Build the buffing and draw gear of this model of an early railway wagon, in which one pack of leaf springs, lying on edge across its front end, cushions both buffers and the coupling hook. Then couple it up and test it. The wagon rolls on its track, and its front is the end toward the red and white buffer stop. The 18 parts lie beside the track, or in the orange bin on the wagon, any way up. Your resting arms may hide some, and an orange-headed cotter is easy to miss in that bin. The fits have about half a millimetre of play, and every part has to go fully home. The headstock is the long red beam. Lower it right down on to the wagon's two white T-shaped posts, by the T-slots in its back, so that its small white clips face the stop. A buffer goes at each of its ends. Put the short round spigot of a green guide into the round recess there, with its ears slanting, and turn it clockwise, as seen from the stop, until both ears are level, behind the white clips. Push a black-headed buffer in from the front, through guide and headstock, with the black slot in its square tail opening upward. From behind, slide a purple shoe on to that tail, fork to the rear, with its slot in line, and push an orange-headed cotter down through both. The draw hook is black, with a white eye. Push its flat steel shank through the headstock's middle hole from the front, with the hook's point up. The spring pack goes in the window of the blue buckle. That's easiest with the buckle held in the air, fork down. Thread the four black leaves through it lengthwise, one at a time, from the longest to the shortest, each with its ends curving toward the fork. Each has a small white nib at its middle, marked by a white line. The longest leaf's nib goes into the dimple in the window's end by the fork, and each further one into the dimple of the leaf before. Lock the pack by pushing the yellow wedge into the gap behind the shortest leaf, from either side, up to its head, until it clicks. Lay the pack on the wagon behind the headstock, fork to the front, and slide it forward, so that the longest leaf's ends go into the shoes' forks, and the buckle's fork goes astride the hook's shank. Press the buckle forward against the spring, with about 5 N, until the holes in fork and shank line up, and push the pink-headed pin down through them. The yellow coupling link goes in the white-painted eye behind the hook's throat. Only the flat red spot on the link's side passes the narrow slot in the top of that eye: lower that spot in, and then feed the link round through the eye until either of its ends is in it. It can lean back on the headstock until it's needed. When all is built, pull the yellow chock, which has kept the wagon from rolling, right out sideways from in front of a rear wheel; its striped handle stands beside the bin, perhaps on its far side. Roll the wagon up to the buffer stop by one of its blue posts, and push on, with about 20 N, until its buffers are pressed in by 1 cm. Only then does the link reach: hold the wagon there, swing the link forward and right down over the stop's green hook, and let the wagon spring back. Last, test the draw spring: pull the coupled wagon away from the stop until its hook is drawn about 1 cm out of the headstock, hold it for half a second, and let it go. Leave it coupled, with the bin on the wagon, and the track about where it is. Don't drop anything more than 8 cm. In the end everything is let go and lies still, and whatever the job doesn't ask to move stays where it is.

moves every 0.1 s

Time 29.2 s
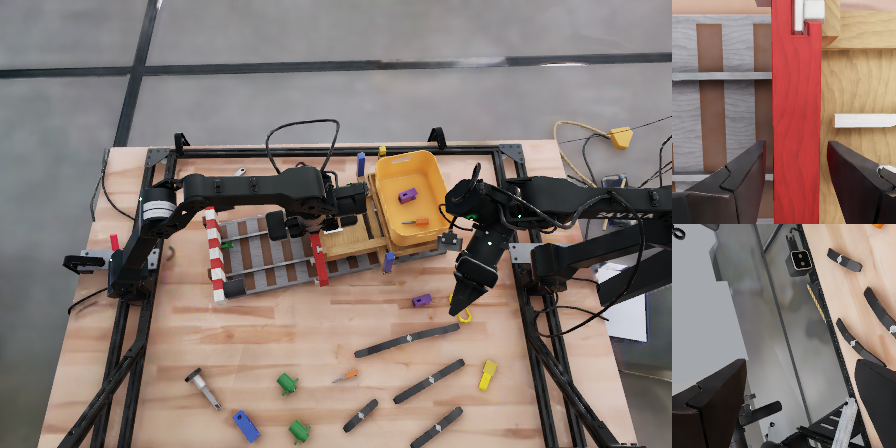C565 R545693294456550426528586542057 L482732355496597522598500519032

L501485496
L501485496
L500486497
L500492498
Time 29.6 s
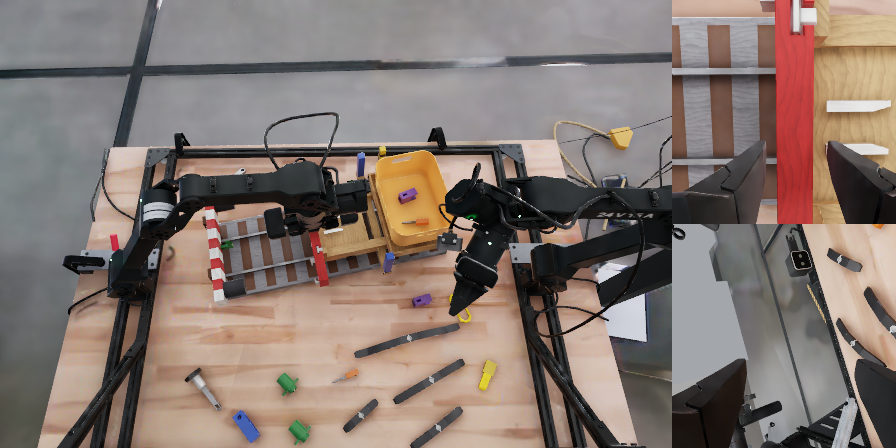C565 R545693294456550426528586542057 L483726353496597522598500519032

L500498499
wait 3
L500499500
L500497498499504499500
L501493494498509497500
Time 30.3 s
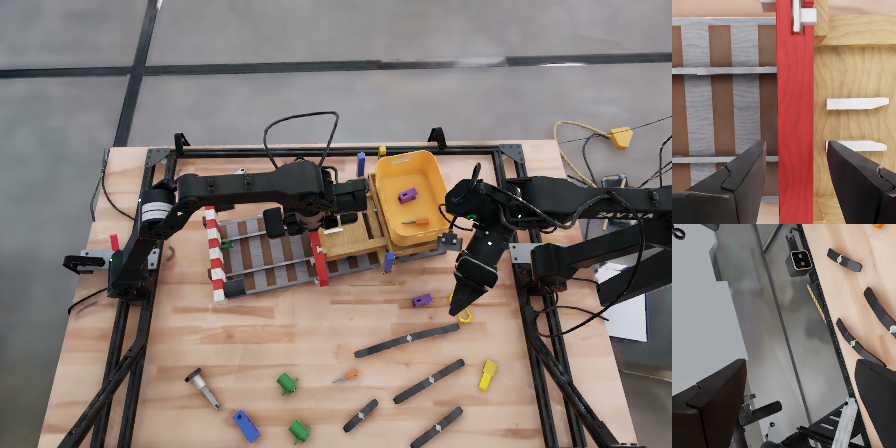C565 R545693294456550426528586542057 L482725353498598522599499516032

L501490490497513496500
L501487487497517495500
L501485485496521494500
L500483483497524492500
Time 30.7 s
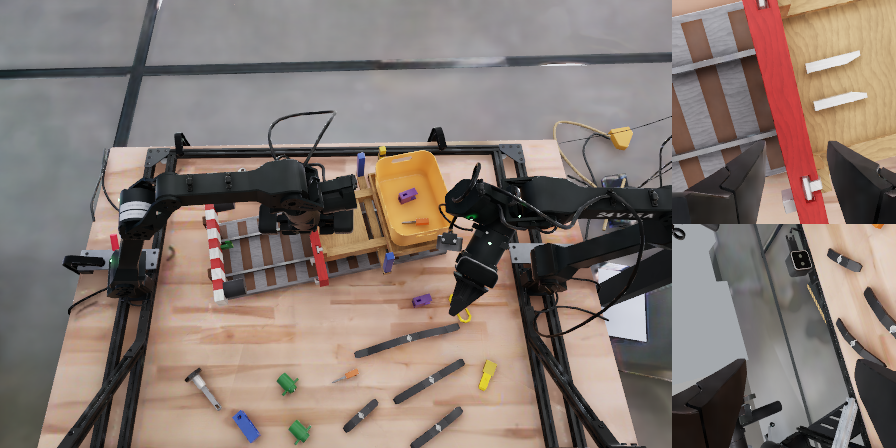C565 R545693294456550426528586542057 L483720348510598516599491492032

L499480481498526490500
L498478479499528489500
L497478478500530489500
L496477478501531487500
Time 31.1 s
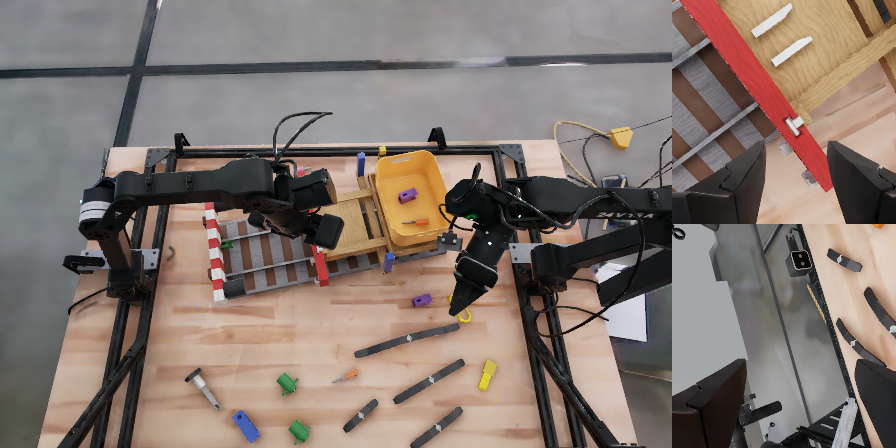C565 R545693294456550426528586542057 L482711340530595506586476455032

L495477478502532487500
L493478478504531486500
L492479478506529486500
L491480479506527486500
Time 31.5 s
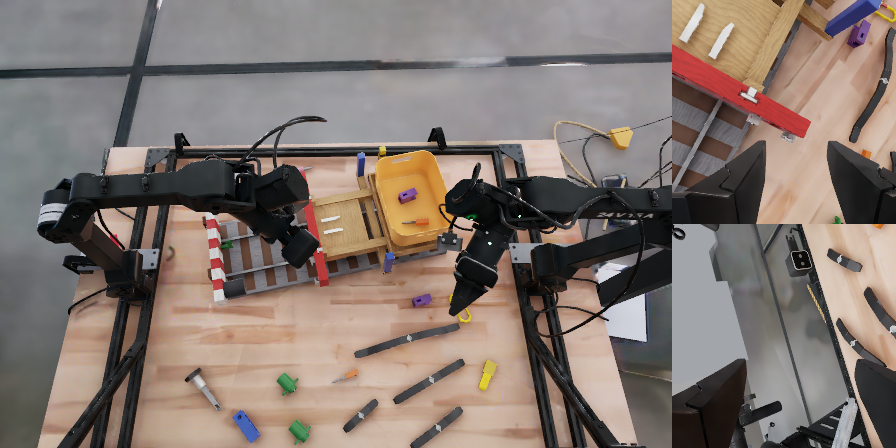C565 R545693294456550426528586542057 L479702331548588494554466423032

L491481481506526486500
L491483484507523486500
L492487486507519488500
L493490488506515491500
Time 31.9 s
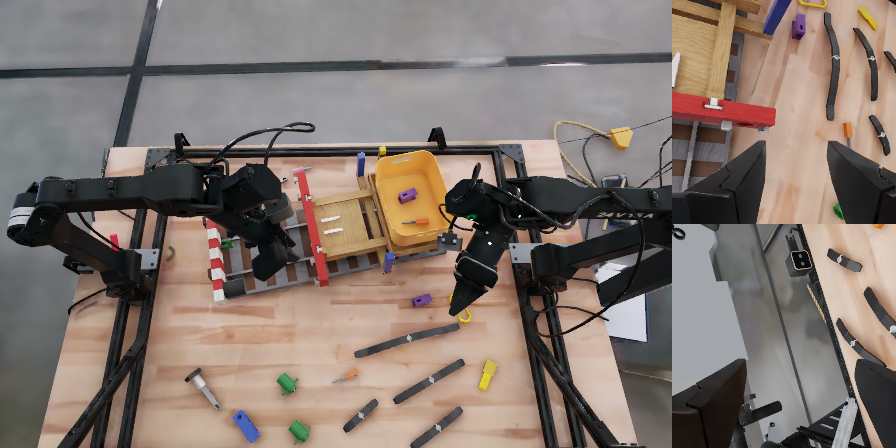C565 R545693294456550426528586542057 L476696325559579485523466409032

L495492491504511493500
L496495495502507496500
L498498497501503498500
hold
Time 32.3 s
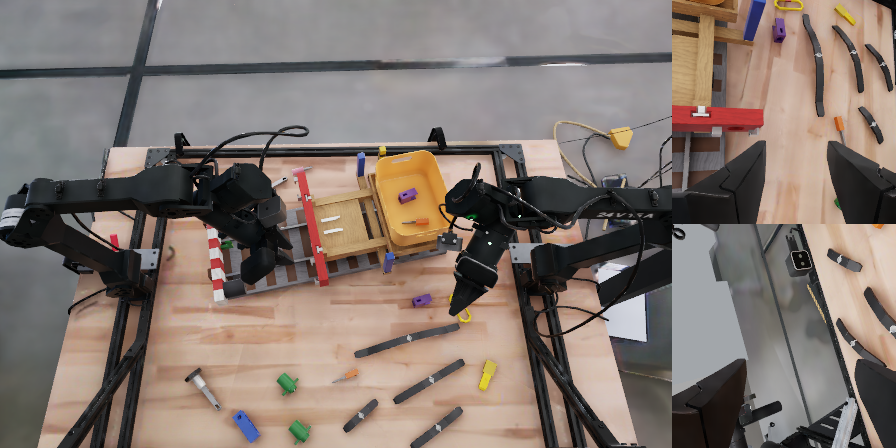C565 R545693294456550426528586542057 L475694323562576482513467406032

hold
hold
hold
hold
L503506494501504500500
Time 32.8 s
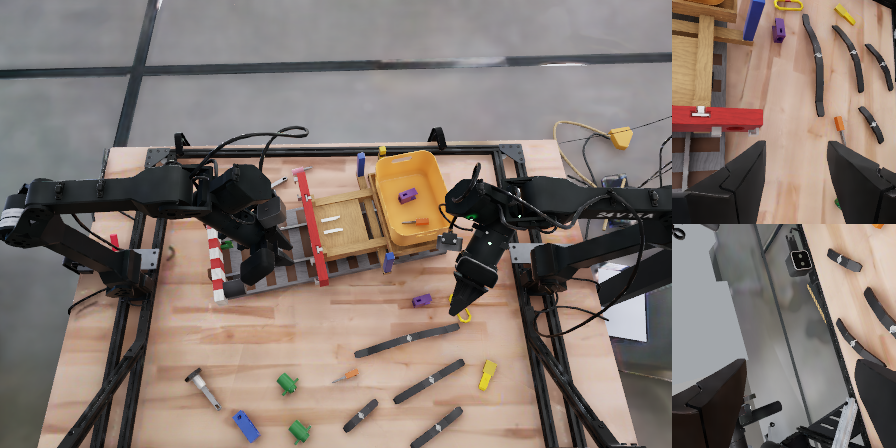C565 R545693294456550426528586542057 L475695323562576482513468406032

L507526476506513502500
L509550453511525502500
L503570435515535502500
L491581425517541501500
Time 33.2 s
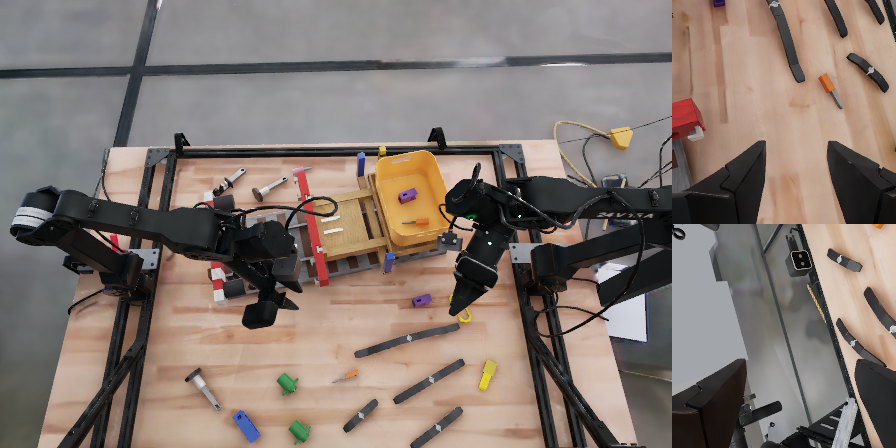C565 R545693294456550426528586542057 L476716303551581473477482404032

L477582425517542500500
L467576436516539500500
L466560452512532499500
L476537472507521499500
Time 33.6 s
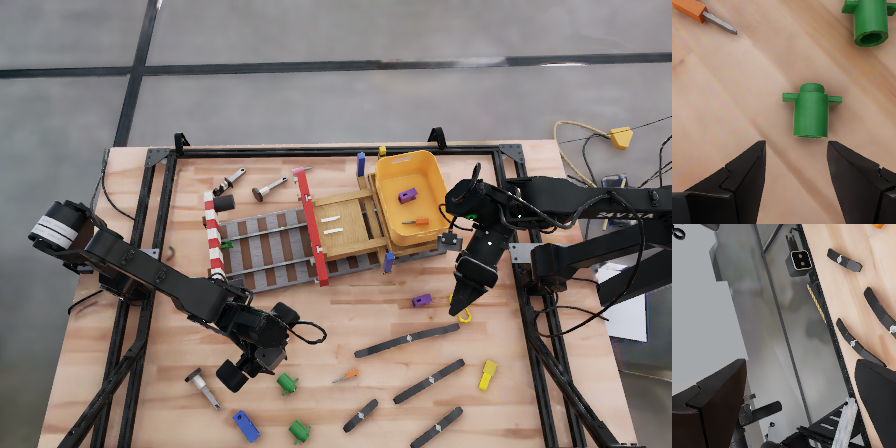C565 R545693294456550426528586542057 L464743280536587467433499426032

L490515489503509500500
L498503498
hold
hold
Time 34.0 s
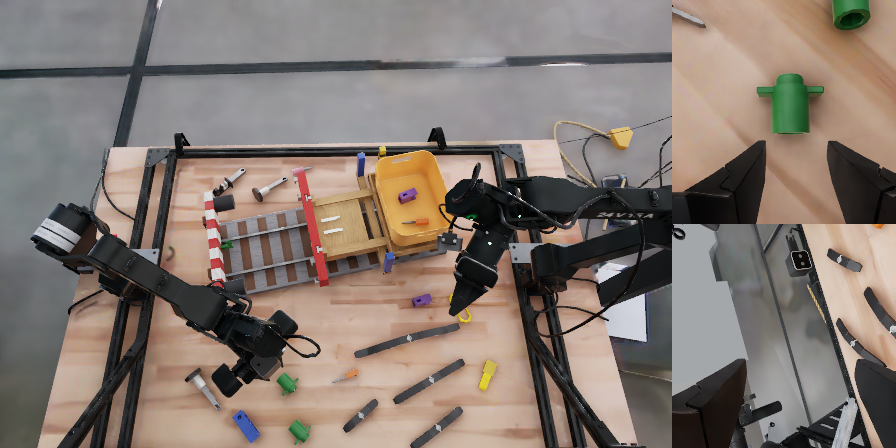C565 R545693294456550426528586542057 L463745278535588466430500429032

hold
L503505498500500499510
L505510495500499499510
L506513494500499500506
L505510496
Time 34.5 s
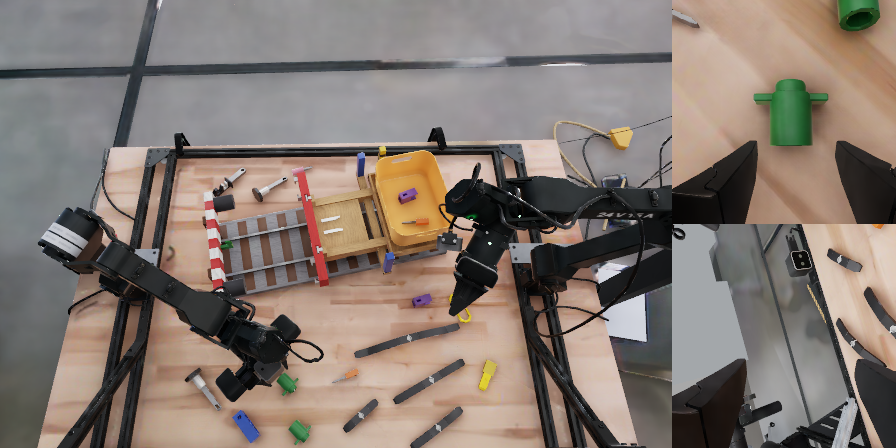C565 R545693294456550426528586542057 L464749277535587467430501428042

L506509497
L505511496
L505510495
L503507496
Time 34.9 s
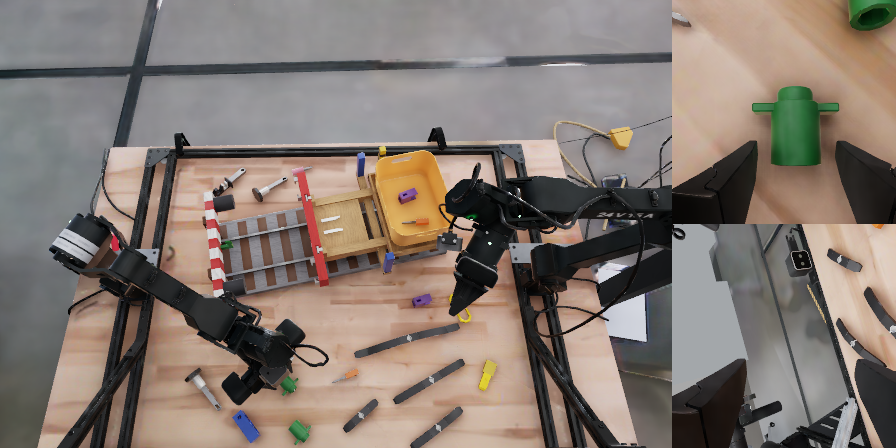C565 R545693294456550426528586542057 L466752275535587466430501428042

L503504498
L501502499
hold
hold
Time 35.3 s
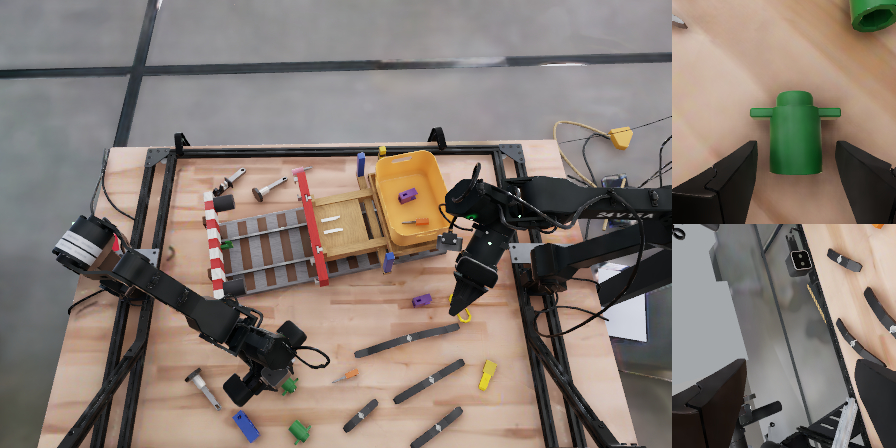C565 R545693294456550426528586542057 L466753275535587466430501428042

hold
L500500500500500500460
L501500500500500499460
L500500500500500500472
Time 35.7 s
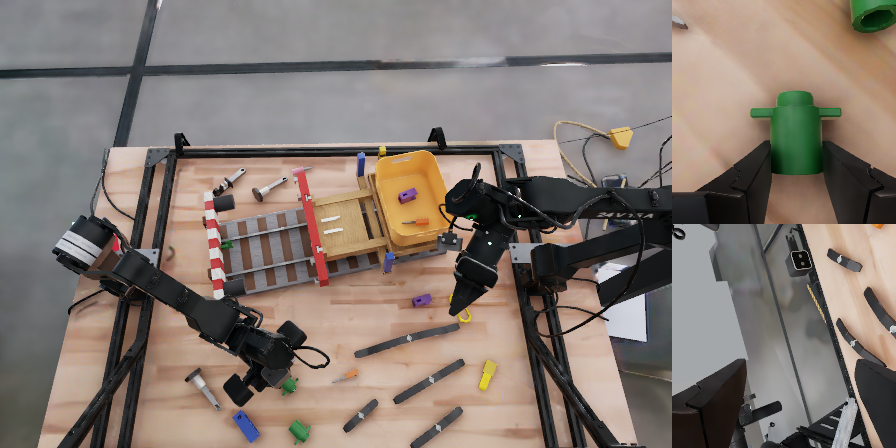C565 R545693294456550426528586542057 L467753275536587466430501428026

L500500501500500500476
L500500500500500500476
L500501500500500500476
L500498500
L499495500
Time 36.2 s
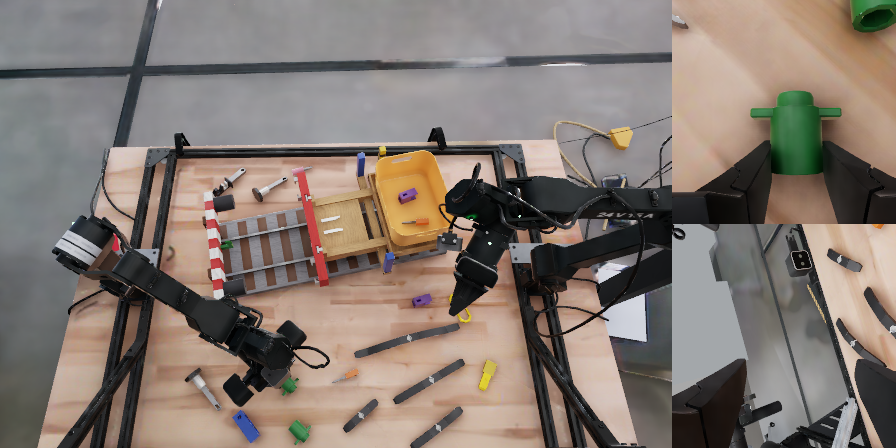C565 R545693294456550426528586542057 L466753275535587467430501428026

L500490500
L500485500
L500488500
L500489500
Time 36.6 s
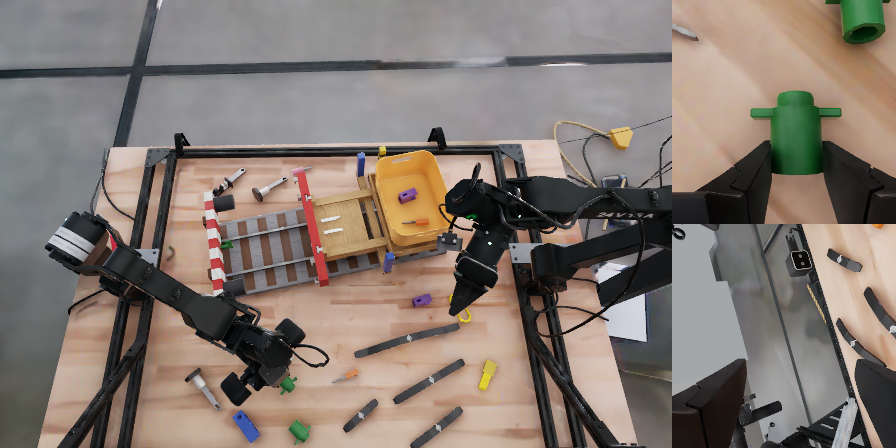C565 R545693294456550426528586542057 L466748275535587467430501428026

L501487500
L501484500
L500488500
L500494500
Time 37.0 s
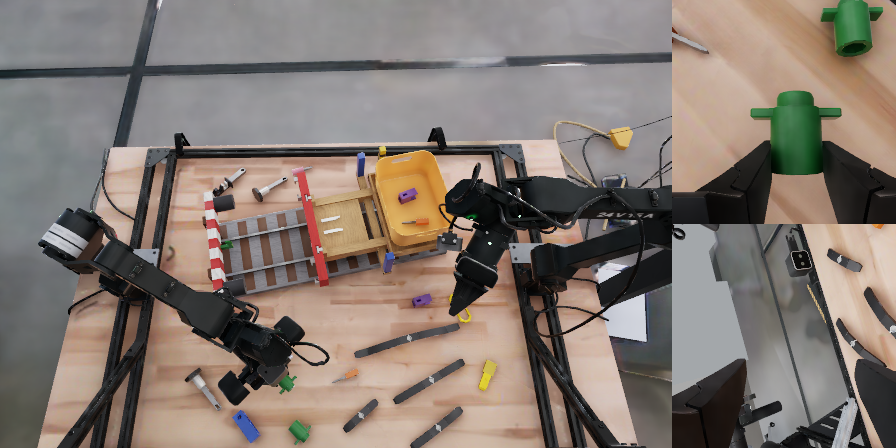C565 R545693294456550426528586542057 L466744275535587467430501428026

hold
hold
hold
L501499504499498501490
L504498515496493502490
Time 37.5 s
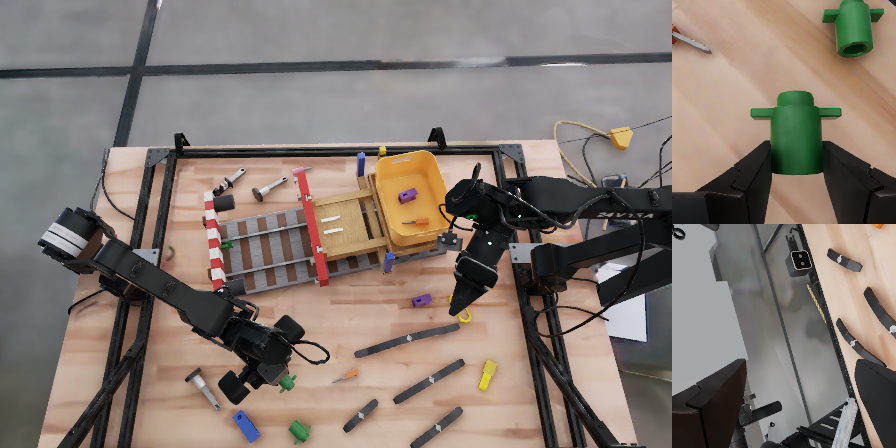C565 R545693294456550426528586542057 L467743276536587466432499427026

L506495529491487504490
L506494542487481506490
L504492551484476508490
L501490555482474508490
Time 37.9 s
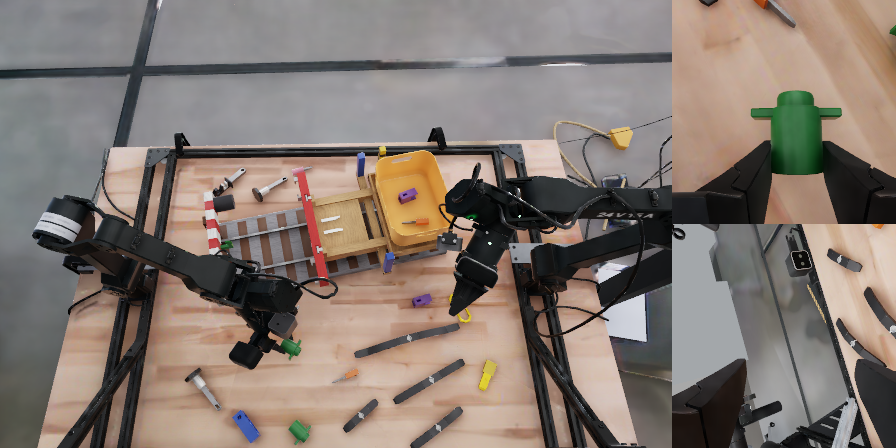C565 R545693294456550426528586542057 L469740293539584461456480413026

L497489556480473507490
L493489553480473505490
L491490548481475504490
L491492540484479503490
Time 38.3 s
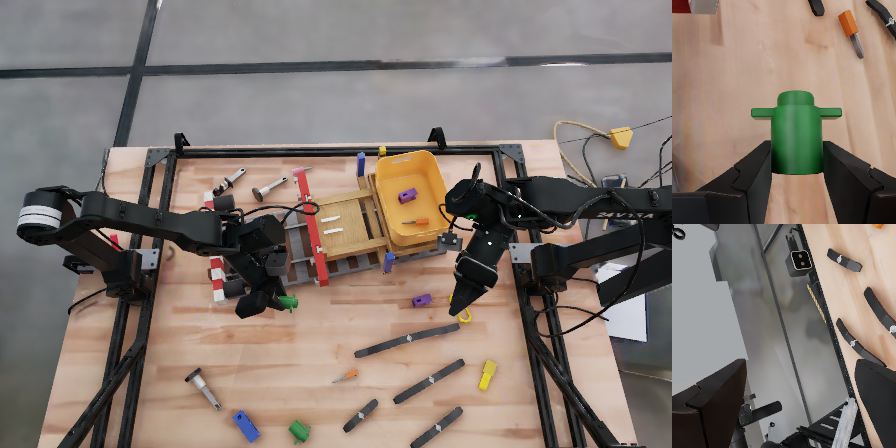C565 R545693294456550426528586542057 L467736314549575456492454412026

L492493529487485502490
L494496517492491501490
L497498506497497500490
hold
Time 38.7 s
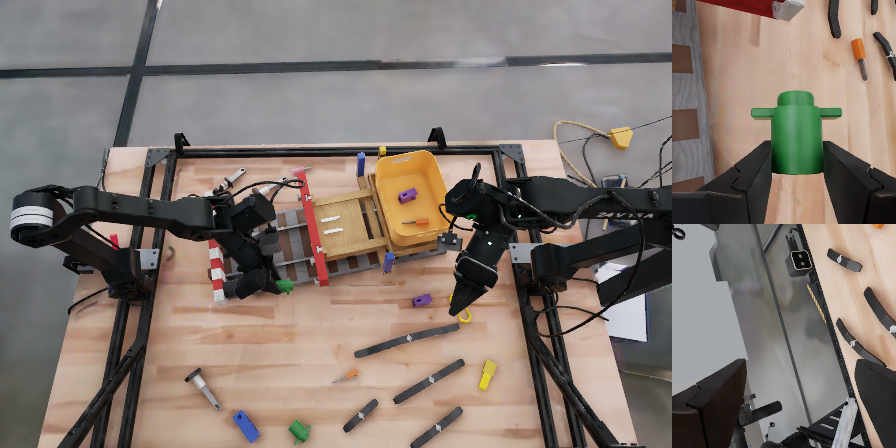C565 R545693294456550426528586542057 L465734320553572455502446416026

hold
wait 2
L507499503494496500490
L521497510481490499490
L529496518471486498490
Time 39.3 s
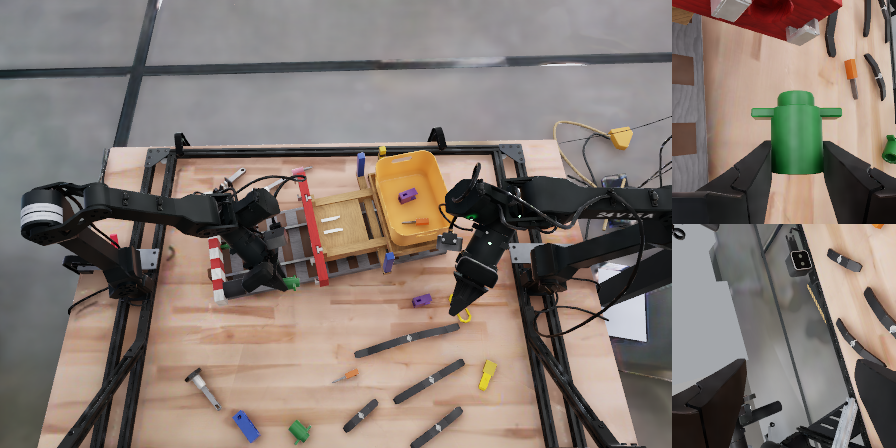C565 R545693294456550426528586542057 L470734323557564449508433426026

L523496517475489499490
L510498508488495499490
L503499501
hold
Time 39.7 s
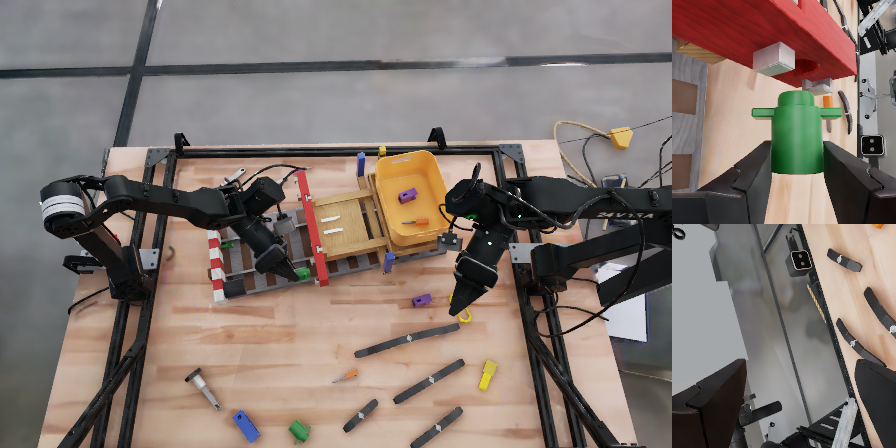C565 R545693294456550426528586542057 L474733326562554443513422439026

hold
hold
L502500501
L505499501
L506499500
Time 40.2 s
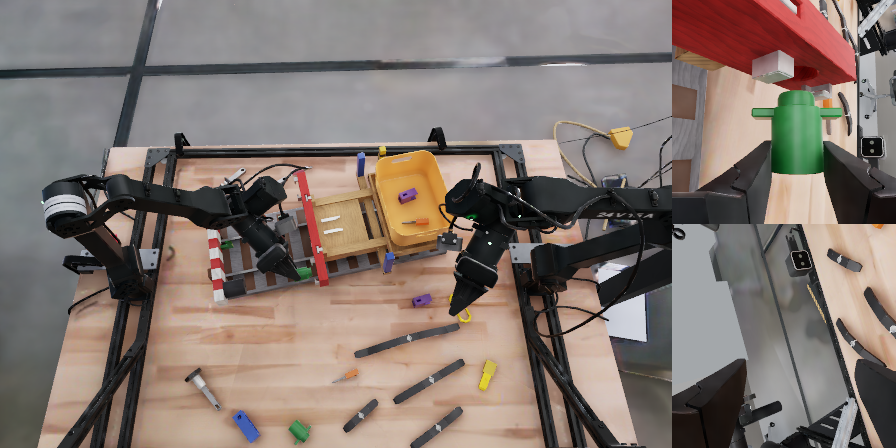C565 R545693294456550426528586542057 L475733326562554443513422439026

L504499501
L504499500500501499490
L505499501
L505499500
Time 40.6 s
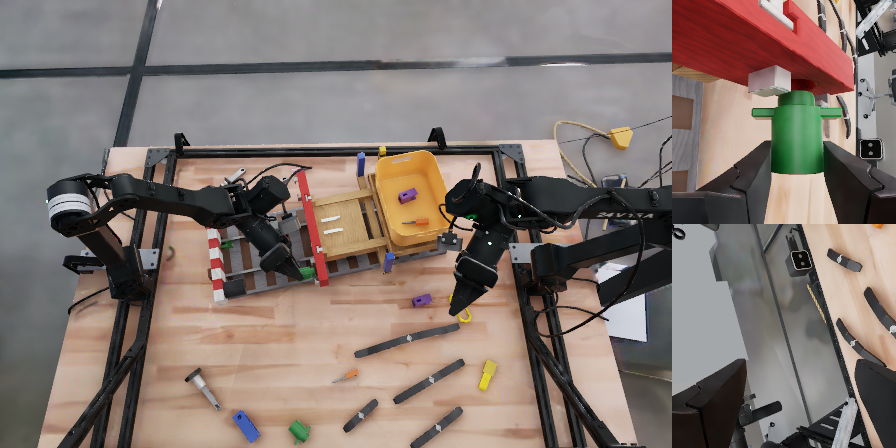C565 R545693294456550426528586542057 L477733326562553443512421439026

L504499501
L504500501
L504500501
L504500501
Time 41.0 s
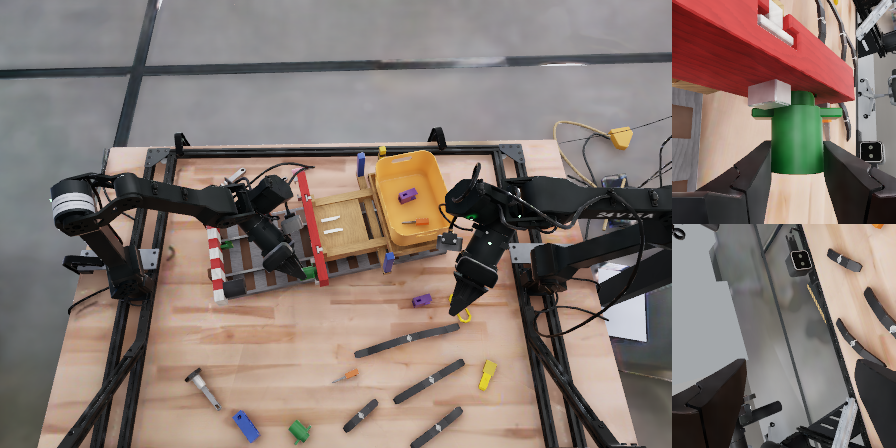C565 R545693294456550426528586542057 L478733326562553443512421439026

L504499501
L504500501
L505500501
L505500501
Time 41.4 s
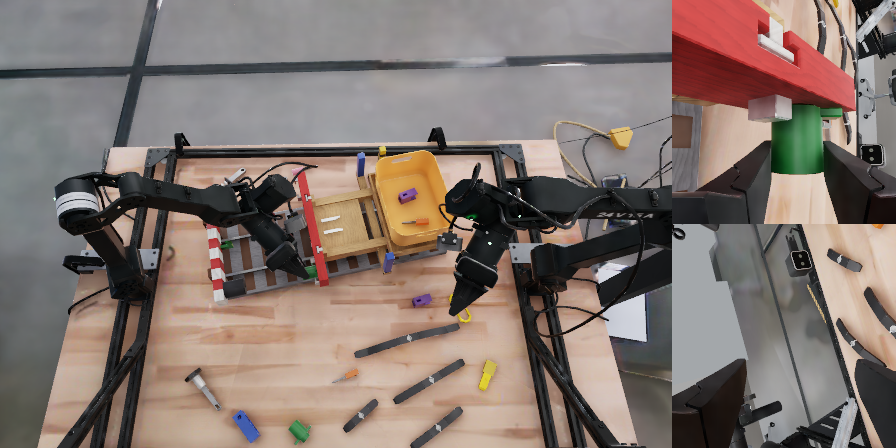C565 R545693294456550426528586542057 L480733327562553443512421439026

L503499500
L502499500
L502499500
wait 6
L502499500
hold
hold
hold
hold
L501500500508501502490
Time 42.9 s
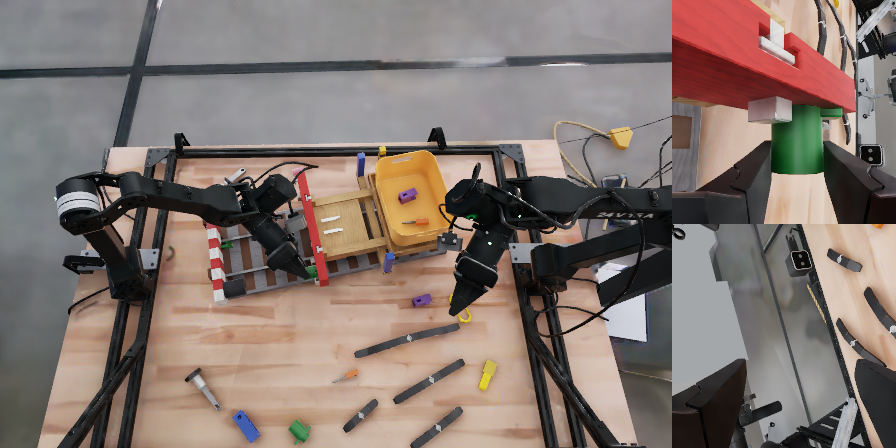C565 R545693294456550426528586542057 L480733327561554443513422439026

L500501501515501504490
L501500501520501504490
L501501501520500504490
L501501501520499504490
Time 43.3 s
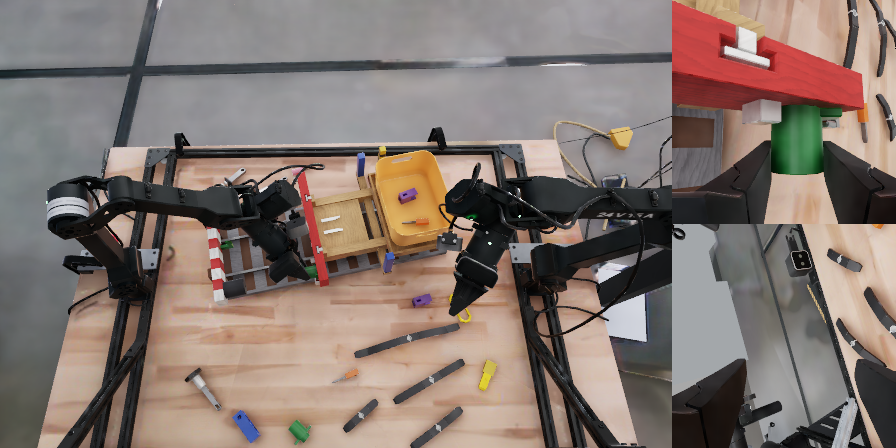C565 R545693294456550426528586542057 L480733327557571458516441421026

L501501501519499504490
L501500501519499503490
L500500502519500503490
L500500501520500504490
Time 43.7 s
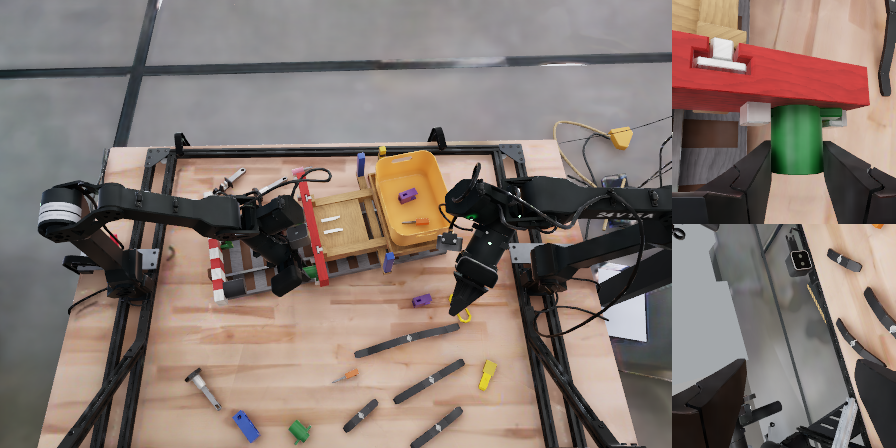C565 R545693294456550426528586542057 L480733327553582479518465408026

L500500501520499504490
L501500501519499503490
L501500502519500504490
L500500502519500504490
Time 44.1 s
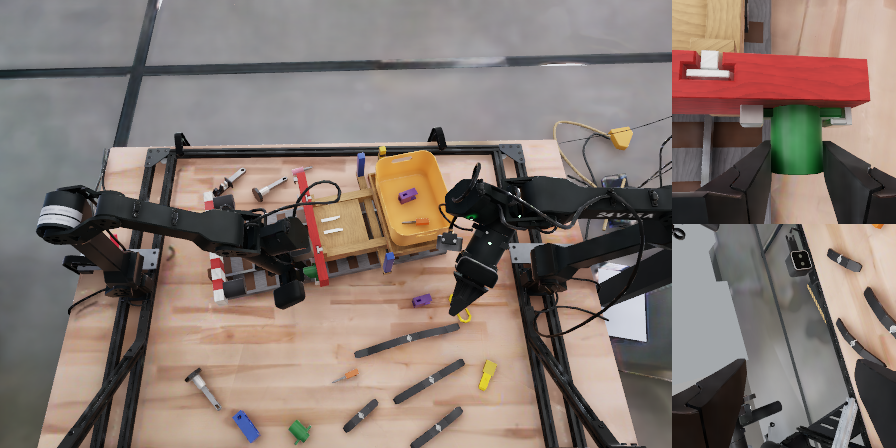C565 R545693294456550426528586542057 L479733327549587502519491402026

L500500502520499504490
L501501501512499502490
L501499500504500500490
hold
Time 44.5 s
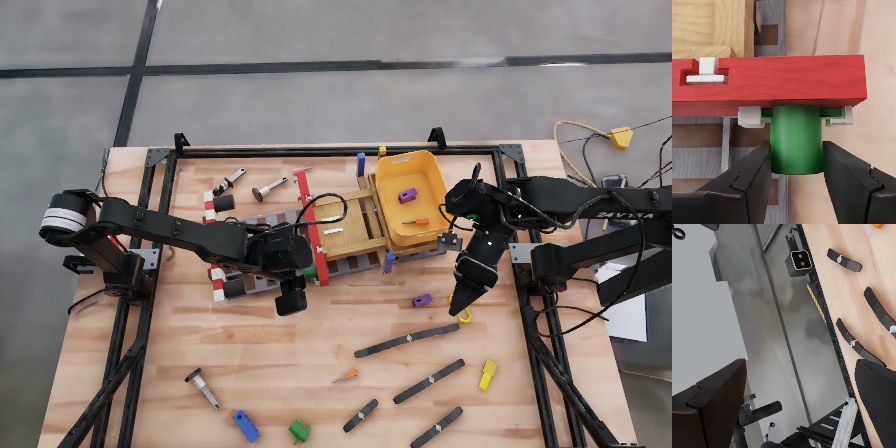C565 R545693294456550426528586542057 L479733328546588514519506402026

hold
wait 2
L500501500500500500514
L501500500500500500514
L500500500500500500512
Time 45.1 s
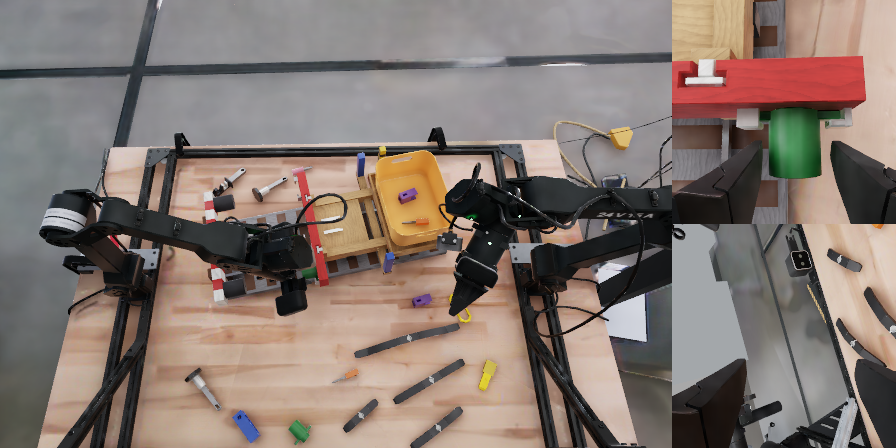C565 R545693294456550426528586542057 L480734328547587514519506402037

hold
hold
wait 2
L497495499
L494490498
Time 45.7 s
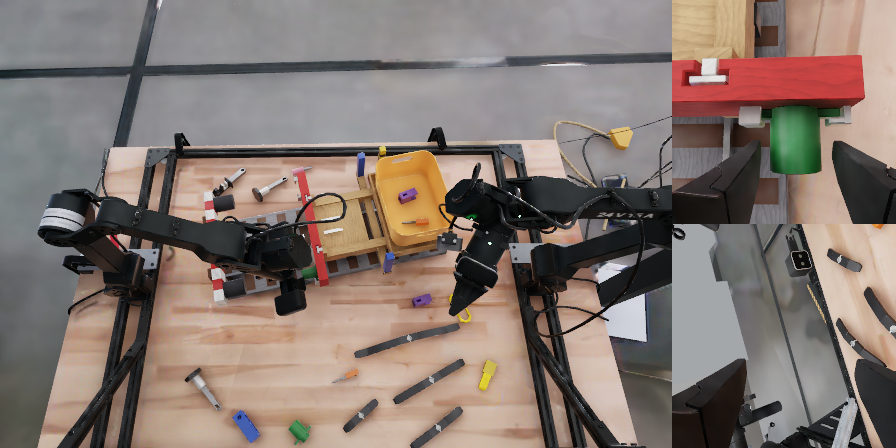C565 R545693294456550426528586542057 L479732327547587514519506402038

L493487497
L493487498
L494489499
L494489499
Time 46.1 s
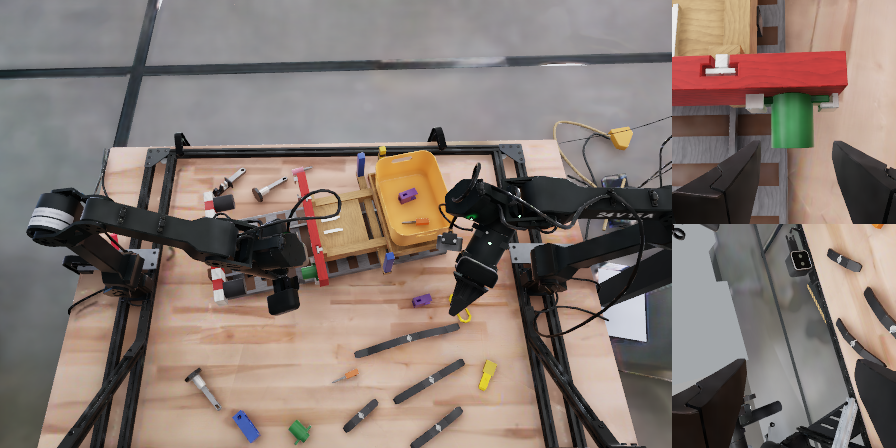C565 R545693294456550426528586542057 L476728327547587514519506402038

L494488498
L493487498
L492487498
L494490499
